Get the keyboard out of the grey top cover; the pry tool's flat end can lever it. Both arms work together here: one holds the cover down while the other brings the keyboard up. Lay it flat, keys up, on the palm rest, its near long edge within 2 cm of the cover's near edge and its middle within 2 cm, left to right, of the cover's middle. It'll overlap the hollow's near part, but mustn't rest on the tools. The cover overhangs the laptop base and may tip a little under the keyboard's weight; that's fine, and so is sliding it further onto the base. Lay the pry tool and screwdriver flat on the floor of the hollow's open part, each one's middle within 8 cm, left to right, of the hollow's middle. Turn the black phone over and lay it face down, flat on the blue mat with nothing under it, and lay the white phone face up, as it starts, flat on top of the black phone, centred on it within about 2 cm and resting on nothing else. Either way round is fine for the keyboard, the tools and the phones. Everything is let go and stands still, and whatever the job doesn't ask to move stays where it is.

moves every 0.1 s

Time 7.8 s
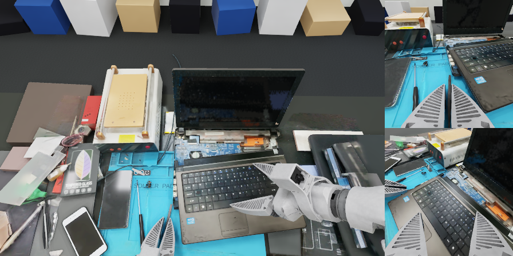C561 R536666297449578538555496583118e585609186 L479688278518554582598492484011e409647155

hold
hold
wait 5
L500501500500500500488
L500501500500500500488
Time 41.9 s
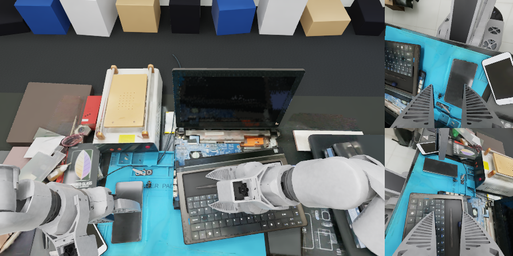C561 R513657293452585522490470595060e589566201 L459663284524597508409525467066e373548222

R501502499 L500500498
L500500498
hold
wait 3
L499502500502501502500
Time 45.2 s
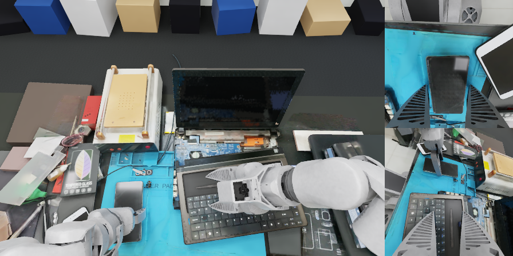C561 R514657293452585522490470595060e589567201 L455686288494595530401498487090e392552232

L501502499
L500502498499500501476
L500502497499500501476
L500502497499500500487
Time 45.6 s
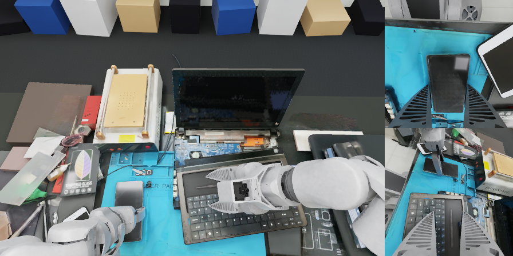C561 R514657293452585522490470595060e589567201 L455686289494595531401498487080e392552232

L500502496499500500487
L499502496499500500487
L500502497
L500502497
L500501497
L500501497
L500501497
L500501497
L500501498
L500501498
L500501498
L500501498
L500497498
L500492499
L501483500498499498490
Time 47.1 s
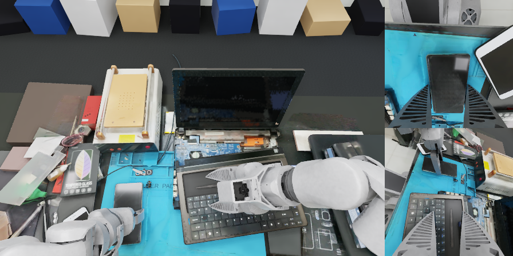C561 R514657293452585522490470595060e589567201 L455685287494596529401498487080e391550231

L503475502498497496490
R497498496500499503505 L504464501496495491490
R494497492501499507505 L505457498493493487490
R490495484502498515512 L506459499491491483490
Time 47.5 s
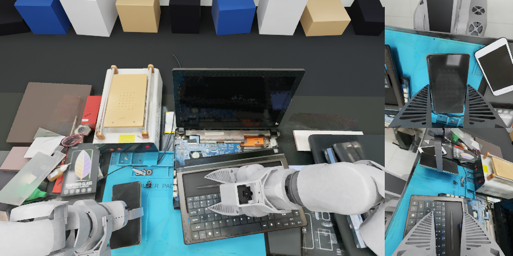C561 R512656291446581523491467594065e591569198 L457672285506598519403510479080e383545227

R486493477502498520510 L507466499490490482490
R486494474502498522515 L506474498489490482490
R486494474502498523511 L507477497489489482490
R486494474502498523516 L506481496489489482490
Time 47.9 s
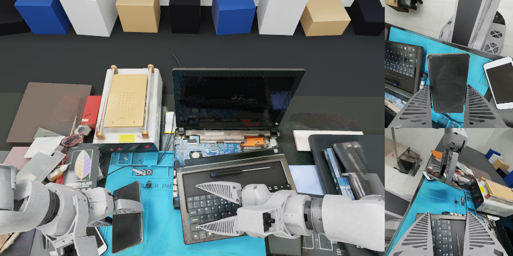C561 R505653282423559524499461592083e595577188 L460662282529596505412528462080e373545221

R486495474502498522511 L507483495488490482490
R485495474502497522515 L506485495488490482490
R485496474502497522511 L507486495489489482490e482519489
R480498475502497521513 L507487494488489482490e482520489
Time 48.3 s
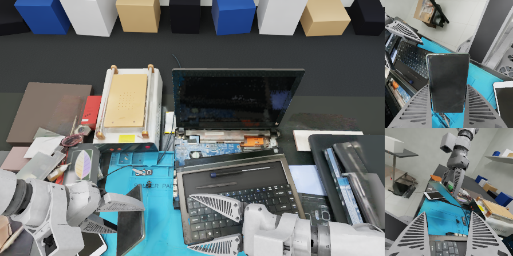C561 R499650273408532523508458590101e594586186 L463656279552585494428540444080e367550217

R476498478502497520509 L506489492487489482490
R472498486501497516507 L506489493488489482490
R470500493501498511500 L507487494489490482490
R471499499501499508500 L506487493488490482490
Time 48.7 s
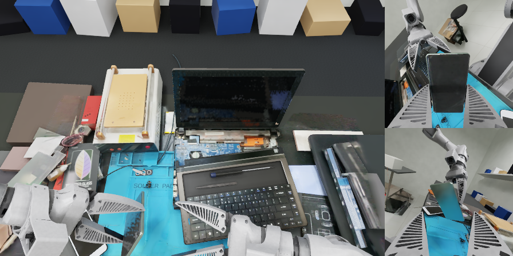C561 R489650269403512521514458590108e589595190 L467651276573568489448544427079e362557213

R474499500501499506500e489520506 L506487493488489482490
R485499500500499503500e493515501 L506488493488489482490
R496505498 L506488492488490482490
R499503499 L506489493489491483490
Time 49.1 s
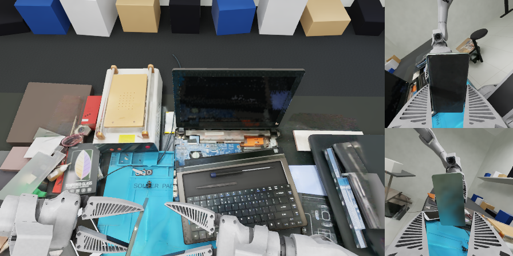C561 R484650269402509520515458590108e587600191 L470645272589545491471541413079e358564210

R499499502 L505490493489491485490
R499498502 L504493494491493488490
R499498502 L503495495494495491490e495513492
L502497498497497495490e496508494
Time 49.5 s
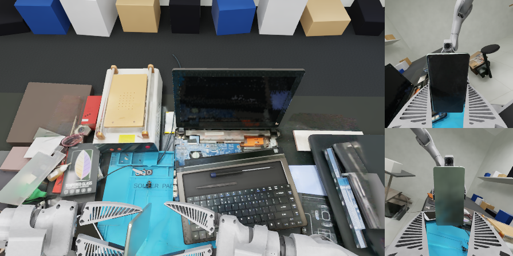C561 R483650269402509520515458590108e587600191 L471643270595530495484534407079e356569208

hold
hold
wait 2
R494500501
R487500502
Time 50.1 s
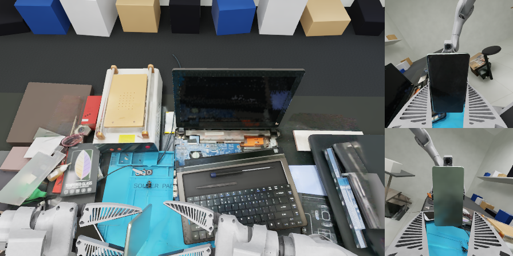C561 R482650269403509521515458590108e587600192 L471643270595530495485533407079e356570207

R480500502500500500494
R476499503500500500494
R477499502501500500493
R480499502e495507503
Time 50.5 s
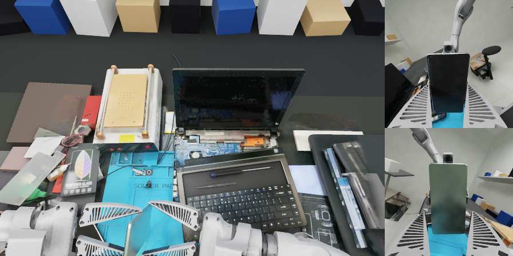C561 R474649271403508521516458589101e586600194 L471643270595529496485533407079e356570207

R489500501500499500466e497506501
R497505497499499500468
R500503499499500500486
R500502499499500500486
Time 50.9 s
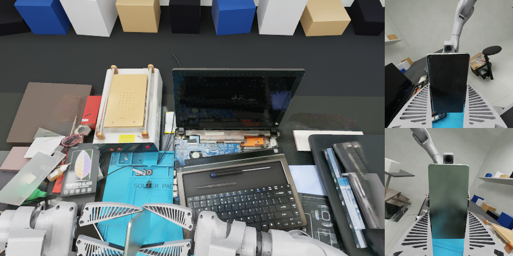C561 R472649271402508520515458589082e585602194 L471643270596529496486533407079e356570207

R500502500500500500486
R500502500
hold
hold
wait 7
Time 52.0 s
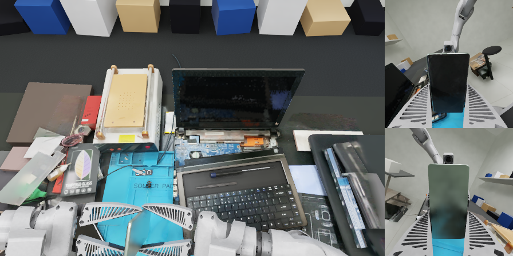C561 R472649271402508520515458589082e585602194 L471643270596529496486533407079e356570207

L500500499500500500521
L500500499500500500521
L500500500500500500517
L499501502
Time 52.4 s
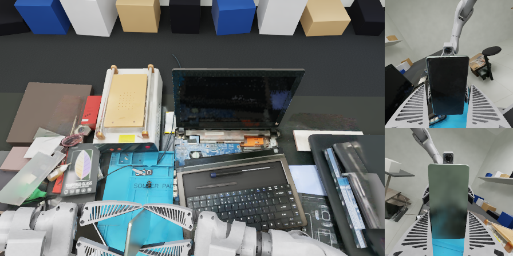C561 R472650271402508520515458589082e585601194 L472642270596529495485534407098e356570207

R507500499 L490501502
R514500498499501499490 L481502503
R513504498498501492490 L466502506501500502500
R509508499497501486490 L457503506501501504500
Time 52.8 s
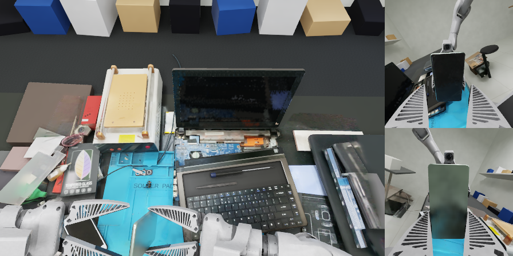C561 R476652270403516521512459590082e588598191 L462643270595531494483534407098e355569206

R505508503496502480490 L457506505503504513500
R502510503496503477490 L462509504505506521500
R501508504496503476490 L467509506506507525500
R500508504496502476490 L470509505507508526500
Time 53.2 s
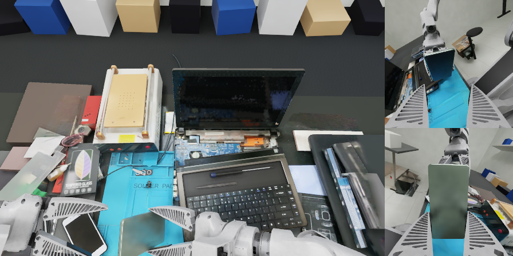C561 R477658270415547522503464593082e592586190 L447648271581558489465532412098e353561203

R500509502495502475490 L472509504507509527500
R499510501495502475490 L472508504507509527500
R498510500495501475490e485483533 L473509503507509527500
R497510500495501475490e476484542 L473510503506509527500
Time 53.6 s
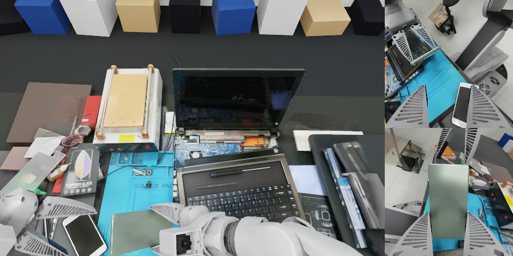C561 R477662272437576519495472596082e588577200 L435653272551585487443522421098e355553204

R497514497494502476490 L474513502506509526500
R497514497495501475490 L475517502506509527500
R496512500496500475490 L479523501506509525500
R496513500495501475490 L482528501505508523500
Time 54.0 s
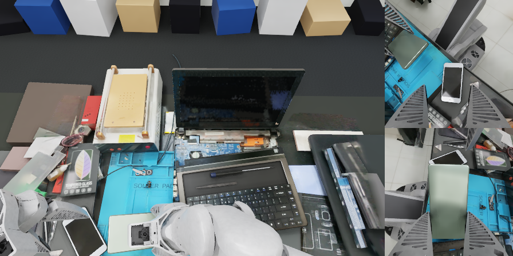C561 R477668271468594513491483598082e571570220 L425661273516598491428505431098e360548209

R496515500495501476490 L490537499503506517492
R496517499495501475490 L497544500503504512492e521501523
R496521498495501479490 L500539498501503507493e519500519
R497526497496501482490 L501524502502502505500
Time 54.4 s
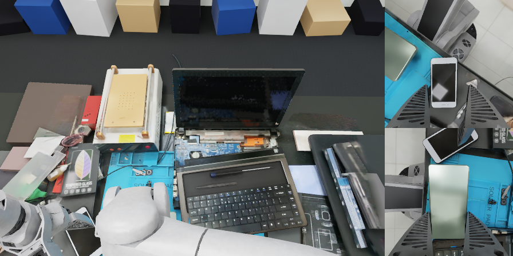C561 R477675272498600507490493599081e544567233 L423676272500600493424496435089e367548217

R499525498497500487490 L500511505502501502500
R499522497498500490490 L500505501
R500513498499500495490 L500502500e506493503
R500505497 Le506493503
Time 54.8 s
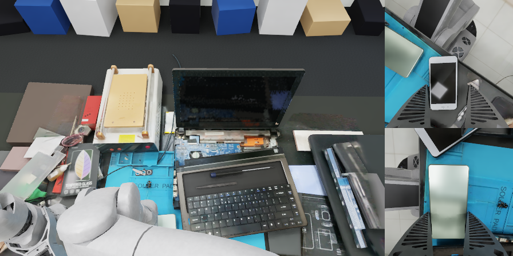C561 R476682272509600505489496599081e531570234 L422679272499600494424495435089e369548218

R503501498 L501497504
R503501499
R503501499 L499502498
R503501499 L499502498
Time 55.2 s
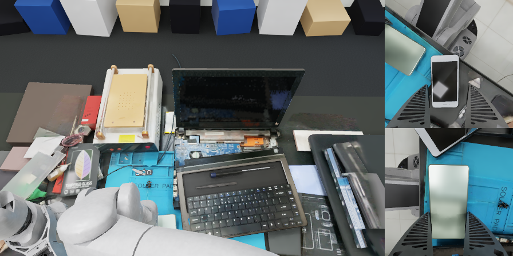C561 R476682271509600504489497599081e531570234 L422678273499600494424496435089e369547218

R502501499
R502500500
hold
hold
